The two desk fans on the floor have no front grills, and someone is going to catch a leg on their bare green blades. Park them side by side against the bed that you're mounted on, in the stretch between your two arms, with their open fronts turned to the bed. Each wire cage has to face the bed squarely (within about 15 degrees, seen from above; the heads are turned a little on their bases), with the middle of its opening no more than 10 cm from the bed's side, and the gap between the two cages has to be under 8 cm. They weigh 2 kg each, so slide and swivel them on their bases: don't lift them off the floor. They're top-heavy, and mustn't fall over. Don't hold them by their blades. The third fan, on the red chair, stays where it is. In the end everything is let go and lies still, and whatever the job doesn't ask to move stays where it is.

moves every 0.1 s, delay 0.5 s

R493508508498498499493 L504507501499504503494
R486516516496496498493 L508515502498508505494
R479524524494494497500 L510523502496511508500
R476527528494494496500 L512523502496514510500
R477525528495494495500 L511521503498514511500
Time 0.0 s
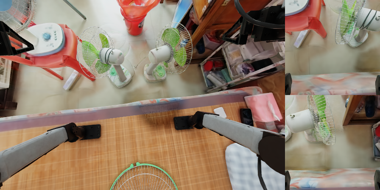C577 R580561313491587549599503514098 L409565298500586550600501500098

R478524528497495495500 L510521503498515511500
R478523528498495494500 L510522503498515512500
R478524528498495494500 L510521504498515512500
R477524529498495494500 L510522504498515512500
R477525529499496493500 L510522504498515511500
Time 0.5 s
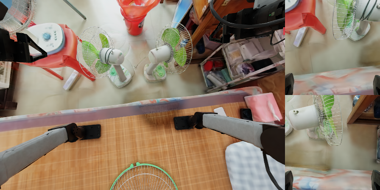C577 R573568320489590542597502522092 L413573299500589545599505489093

R477523529500496493500 L509522504498515511500
R476521529501495493500 L510522504498515511500
R477521530502495493500 L510523504498515511500
R477519531502495493500 L511524504497515511500
R476518532503495493500 L510525505497515511500
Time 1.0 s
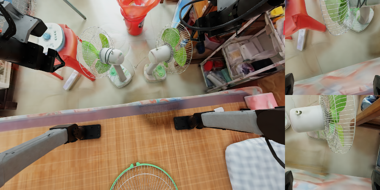C577 R563579331491593536595496532092 L419583301498592539594515468093

R475517532504495493500 L510527505497515512500
R475518530504494493500 L510528505496514512500
R476520530504494493500 L510528505496515512500
R476521530504494493500 L510527506496515511500
R476521530504494493500 L510527505497515511500
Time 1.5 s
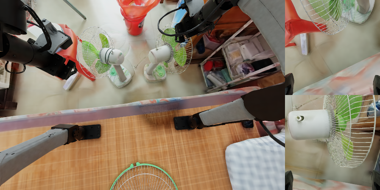C577 R552591341497595532591489540092 L424592302495593536583523450093

R475522529504493493500 L510527504497515511500
R475522529504493492500 L510527504497515511500
R476523528504493492500 L510526504496515511500
R476524527504493492500 L510526504496515512500
R476526526504493492500 L510527503497516512500
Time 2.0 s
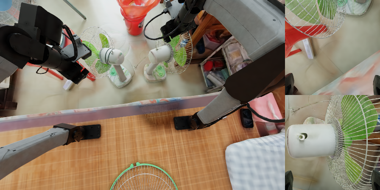C577 R542601351501594533587482547092 L430603304490594532569529433093

R477527525504493492500 L509527502497515512500
R477528524504493492500 L508527502497515511500
R478530523503493492500 L509526504497515511500
R478530522503493492500 L509526504497516511500
R478532521503493492500 L509527503497516512500
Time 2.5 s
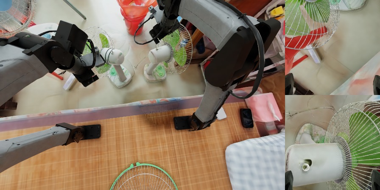C577 R532613361506593536580474554092 L436613306485594530550533420093

R479533518503492491500 L509527502497516512500
R480534517502492491500 L508526502497516512500
R481536515502491491500 L508526503497516512500
R482537513502491490500 L507526503497516512500
R483538511501491490500 L507526503497516512500
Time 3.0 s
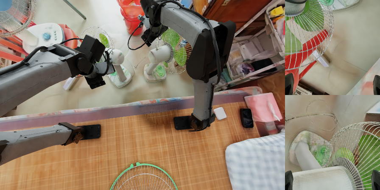C577 R523626369510592538573467559092 L442624307480594529530534411093

R484539508500491490500 L507527502497517512500
R485540505499490489500 L507527503497517511500
R488541501498490489500 L507526503497517511500
R491543497497489488500 L507527504498517512500
R494545492495488487500 L507527505498517512500
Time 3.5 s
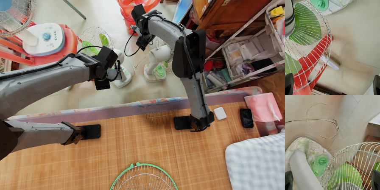C577 R515641375514590541564460566092 L448634308476592530507533406093

R496543491494488487500 L507526504498517512500
R499542488492486486500 L507528506497518513500
R502542482490485485500 L508531507497520513500
R505533481490487486500 L506526506497517512500
R508532477488487486500 L508527509498518512500
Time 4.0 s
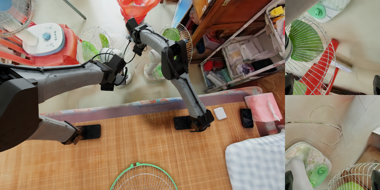C577 R509658377518589542551455573092 L453644310472590533484530406093

R510532476486486486500 L511528513499520513500
R514533472483484486500 L514534518499523515500
R517534468481483485500 L515537521498525515500
R515526471483487488500 L510523517499518511500
R516523470482488489500 L510522519500518511500
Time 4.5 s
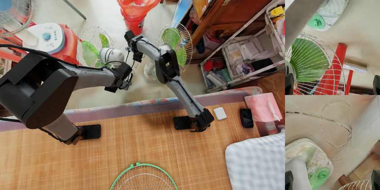C577 R507674373523590538534457584092 L457656312469588536461522411093

R517525467480487490500 L511523521500519512500
R515520471483489491500 L509522517500516512500
R516518472483490492500 L507523515499516512500
R517516472483491492500 L506519514499515511500
R517513474484492493500 L506519516499514511500
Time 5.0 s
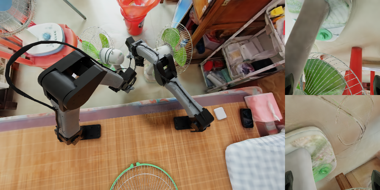C577 R510683368529591529515466593092 L462670317467585541437513423093

R516513474484493493500 L504518513499512510500
R515512476486495494500 L500513508499508509500
R513509479488495495500 L499510506499507508500
R513507481489496495500 L498509505499506507500
R513506482489497496500 L498510505499505507500
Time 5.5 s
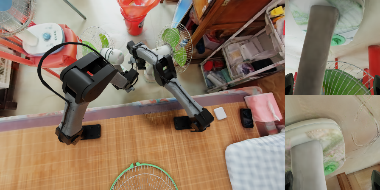C577 R512688362532593520502479598092 L467679324467582548423506437093

R509498489492497497500 L497511504499505507500
R509498489492497497500 L497511504499504507500
R511499488491497497500 L496511503498504507500
R511499488491498497500 L496510502498503507500
R511499488492499497500 L495507500499502506500
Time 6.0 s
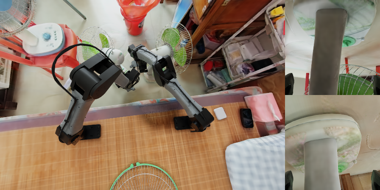C577 R515693356535593512495489599092 L470683328468580551416502445093

R510498489493499497500 L494506498499501505500
R509500489493499497500 L493505497499501505500
R509499490494499497500 L493505496498500504500
R508498491494500497500 L493505496498500504500
R508499492495500498500 L493506495498500504500
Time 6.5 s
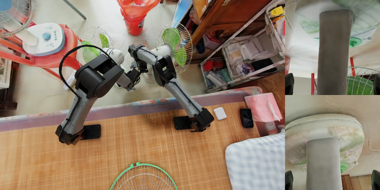C577 R515693355535593510492493599092 L471685330468579553414499450093

R506500494496500498500 L493506495498500504500
R506503493497500498500 L495504496498500503500
R501500497 L497501498
hold
R498498502
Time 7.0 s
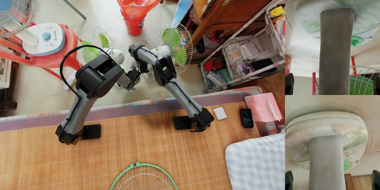C577 R516692354536593507492495600092 L471685330468578554413498450093

R496496505
R496496505
R495494506
R495494506
R496494505
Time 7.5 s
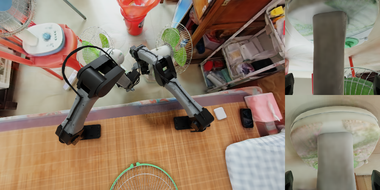C577 R519694352539592503492501600092 L470687329465578552413495450093

R497494504
R498494503
R499495503
R499496502
hold
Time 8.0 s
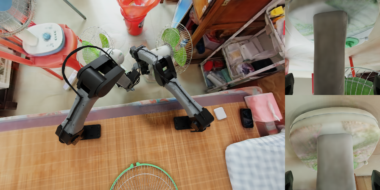C577 R519694352538592503492500600092 L470687329465578552413495450093

hold
hold
R506498500500499498500 L497504506497498498500
R511496501500498496500 L494508512493495496500
R516493502501497494500 L491512517489493495500
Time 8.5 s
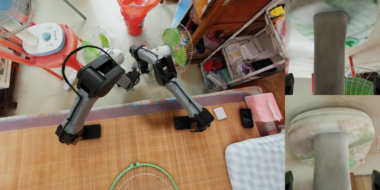C577 R518693353537593505492498600092 L470687329465578552413495450093

R517492506502497494500 L487518513486492494500
R517493507502497495500 L487521504485493495500
R514495508502497496500 L489522494485495497500
R513497505502497496500 L492520491487496497500
R511498504501497496500 L494518492488497497500
R511498503501498496500 L493516495490496497500
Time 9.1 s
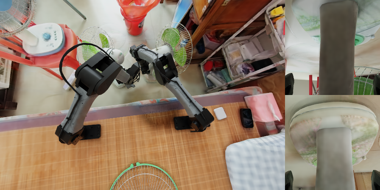C577 R520692352541591504490500600092 L469686337466580549416497447093

R510497504501498497500 L493515497491496497500
R510498503501498497500 L494513495492497497500
R510497503501498497500 L494513494492497497500
R509497504501498497500 L495514495492497497500
R508498503 L496513495493497498500
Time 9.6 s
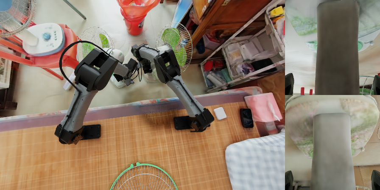C577 R524690353544589507488498599092 L466690340467587537418494442093

R507499502 L496511493494497498500
R506500501500499498460 L496510490495498499460
R506500501500500498460 L497510490496498499460
R505500501500500499460 L497509492496499499460
R505500502501500499460 L500509495498499497460
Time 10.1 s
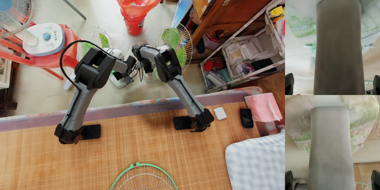C577 R526689354546588509486498599092 L465692342468589532420492440093

R505500502501500499460 L501508496498499497460
R505500502501500499460 L501508496498499497460
R505500502 L500508495498499498490
R505500503 L500508496498499498490
R504500502 L500508495498499498490
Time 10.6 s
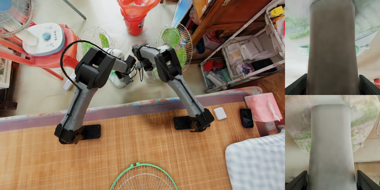C577 R526688353546588508486498599057 L464692341466590529421489440058

R504500503 L500508495498499498490
R504500502 L500508495498499498490
R504500502 L500508495498499498490
R504500502 L500508495498499498490
R504500502 L500508495498499498490
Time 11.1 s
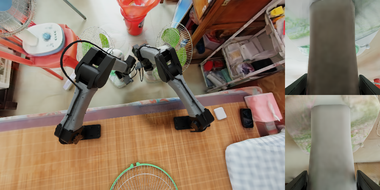C577 R526688353546588509485498599057 L464692341466590529421489440058

R504500502 L500508495498499498490
R504500502 L500508495498499498490
R503500502 L500508495498499498490
R503500502 L500508495498499498490
R503500502 L500508495498499498490
R503500502 L500508495498499498490
R503500502 L500508495498499498490
R503500502 L500508495498499498490
R503500502 L500508495498499498490
R503500502 L500508495498499498490
R503500502 L500508495498499498490
R502500502 L500508495498499498490
R502500502 L500508495498499498490
R501495501500500498490 L500508495498499498490
R500490501 L500508495498499498490
R499489501 L500508495498499498490
R498487499 L500508495498499498490
R495487498501499497490 L500508495498499498490
R493487497500498497490 L500508495498499498490
R493489497500498497490 L500508495498499498490
R494490497500498497490 L500508495498499498490
R493491497501498497490 L500508495498499498490
R493492497501498497490 L500508495498499498490
R493492497500498497490 L500508495498499498490
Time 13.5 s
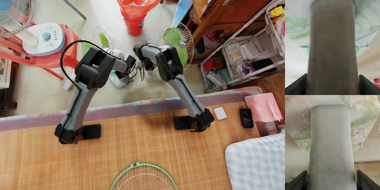C577 R528688354546588508487498599057 L464692341466590529421489440058

R493492497500498497490 L500508495498499498490
R493492497501498497490 L500508495498499498490
R493492497501498497490 L500508495498499498490
R493492497500498497490 L500508495498499498490
R494492497500498497490 L500508495498499498490
R494493497500498497490 L500508495498499498490
R495493497 L500508495498499498490
R496493498 L500508495498499498490
R497493498 L500508495498499498490
R497493499 L500508495498499498490
R497493499 L500508495498499498490
R497493499 L500508495498499498490
R498493500 L500508495498499498490
R498493500 L500508495498499498490
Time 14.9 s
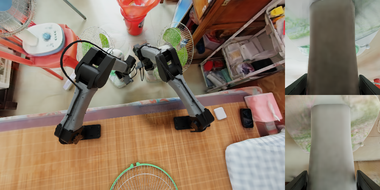C577 R528688354547588508487498599057 L464692341466590529421489440058

R498494500 L500508495498499498490
R499494501 L500508495498499498490
R499494501 L500508495498499498490
R499495501 L500508495498499498490
R499496501 L500508495498499498490
R499496501 L500508495498499498490
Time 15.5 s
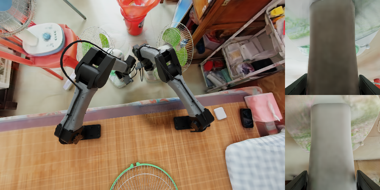C577 R527688354548587509486498599057 L464692341466590529421489440058

R499497501 L500508495498499498490
R499497501 L500508495498499498490
R499497501 L500508495498499498490
R499497501 L500508495498499498490
R499497501 L500508495498499498490
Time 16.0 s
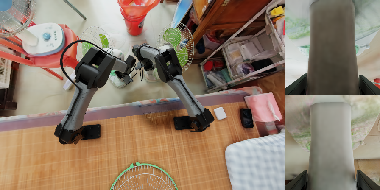C577 R527688354549587508486498599057 L464692341466590529421489440058

R499497501 L500508495498499498490
R499497501 L500508495498499498490
R499497501 L500508495498499498490
R499497501 L500508495498499498490
R499497501 L500508495498499498490
R499497501501501501490 L500508495498499498490
R500498500501502501490 L500508495498499498490
R501498499501505501490 L500508495498499498490
R502498498501507501490 L500508495498499498490
R504498496501511501490 L500508495498499498490
R506498493500514501490 L500508495498499498490
R509501490500518501490 L500508495498499498490
R511505488500522500490 L500508495498499498490
R512510485500524500490 L500508495498499498490
R515515481499525499490 L500508495498499498490
R517522477498526499490 L500508495498499498490
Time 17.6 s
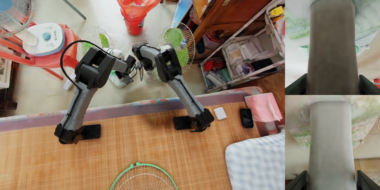C577 R527686353549587507489498599057 L464692341466590529421489440058

R518526472496526499490 L500508495498499498490
R517529469495527499490 L500508495498499498490
R516532466493527500490 L500508495498499498490
R516533463491528500490 L500508495498499498490
R516534459489528501490 L500508495498499498490
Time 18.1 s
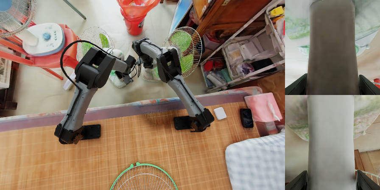C577 R528680354548588502508494600057 L464692341466590529421489440058

R517535456487528501490 L500508495498499498490
R518536453486528502490 L500508495498499498490
R521537451484529503490 L500508495498499498490
R523538449483531504490 L500508495498499498490
R526539449482531505490 L500508495498499498490
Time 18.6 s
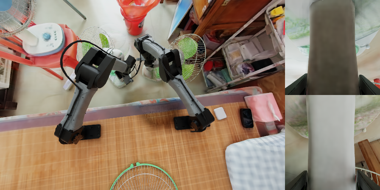C577 R531678355547588497531486594057 L464692341466590529421489440058

R528540449481532505490 L500508495498499498490
R532542450480531505490 L500504498499499499490
R535544450480531506490 L500500500500500500490
R527546450480525505490
R519548450480519504490
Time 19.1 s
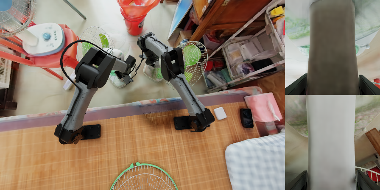C577 R536676354546589492550482584056 L464692341466590529421489440058

R521550454482518504490 L500498500501500501490
R526552458484520504490 L500495500
R532553463486522505490 L500493500501500502490
R529553462485521504490 L500493500
R525553460485519502490 L500493500
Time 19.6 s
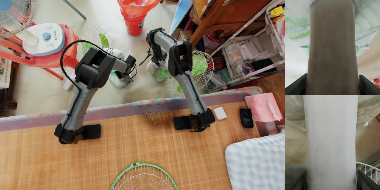C577 R547673354539590481570485570057 L464692341466590529421489440058

R519553457485516500490 L500493501
R516553456485514498490 L500493501
R516553456485514498490 L500493501
R516553456485514498490 L500493501
R516553456485514498490 L500493501
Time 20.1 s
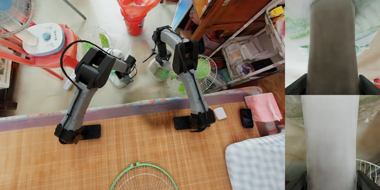C577 R553673354532592476576491564056 L464692341466590529421489440058

R528553458485517498490 L499492501
R528553458485517498490 L499492501
R526553457484517498490 L499492501
R523553456484515496490 L499492501
R520553455484513495490 L498492501
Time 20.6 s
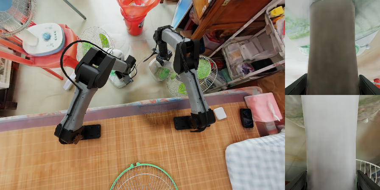C577 R553673355531592476577491564056 L464692341466590529421489440058

R519553454484512494490 L498492501
R519552454484512494490 L498492501
R519552454484512494490 L499492501
R519553454484512494490 L499493502
R518553454484512494490 L499493502
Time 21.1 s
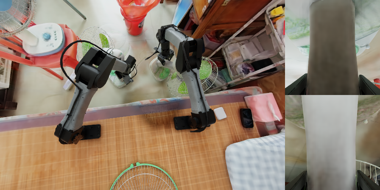C577 R556673356526593475579494561056 L464692341466590529421490440058

R518553454484512494490 L499493502
R519553454484512494490 L499493502
R518553454484512494490 L499493502
R519552454484512494490 L499493502
R500500500500500500490 L500500500500500500490
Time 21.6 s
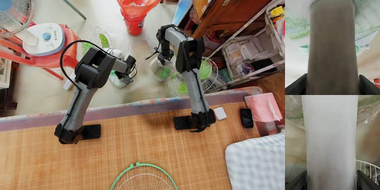C577 R556673356526593475579494560056 L464692341466590529421490440058

hold
R501502499
R501502499
R500503499 L500500501500500500536
R498503500500499500490 L500500500500500500536
R495504501501498500490 L501500501500501500530
R492505502501496499490 L503508500
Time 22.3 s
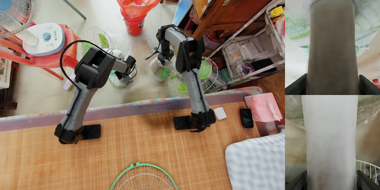C577 R556673356526593475579494560056 L464692340466590528421490439058

R487506503503495499490 L502514497498502498500
R483507505504493498490 L502515497498502498500
R479509505505492498490 L506512492498502498500
R476510506506491498490 L510510486498502498500
R474512506507492499490 L514505476498501497500
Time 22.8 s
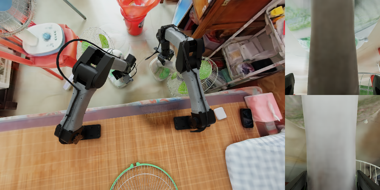C577 R556673356526593475579494561056 L463688342464589529422489438092

R473513506507492500490 L521500469498501497500
R473514507508492501490 L524491465500499495500
R472515508508492502490 L527481468504497493500
R475515509508494504490 L521479482505496493500
R473517510508493505490 L514485482507490495500
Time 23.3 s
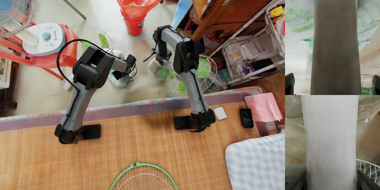C577 R552673355532592478574490566056 L464689340466589530422490439092

R471518510508492506490 L507492477508485498500
R469519510508489507490 L502497471508483501500
R467520511507487509490 L501497472508482503500
R467522512506487510490 L501495485507487502500
R468522513505487512490 L497496493505490502500
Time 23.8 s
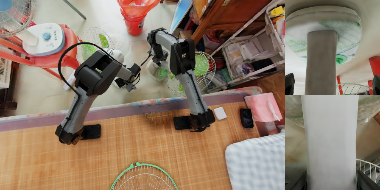C577 R547673354540590483566484573056 L471688325467590528421490440092

R468523513504487513490 L495497498503494502500
R467524512504487514490 L495497499502496502500
R466524512503487514490 L496498499501497502500
R465525511502487515490 L496498500
R463526511501485516490 L497499500
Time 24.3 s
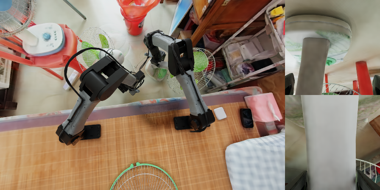C577 R544673353544589488556483581056 L473688317463588529431495428092

R461527511499482516490
R459528510498478517490
R457529510496475517490
R455530509494472517490
R453532508493469517490
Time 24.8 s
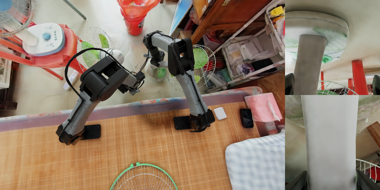C577 R543673353544589490549486586056 L472687316460587529434495425092

R452533507492466516490
R454534506492465515490
R455536505492464513490
R455538504491461512490
R454540501491459511490
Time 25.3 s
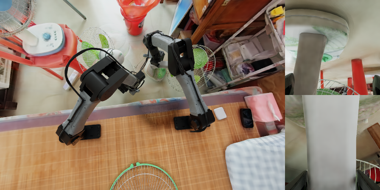C577 R542673353543590490547487587056 L472687317460587529435495425092

R453543499490456510490
R451546496491455508490
R451549494491455507490
R455551493492459506490
R466550493494470505490
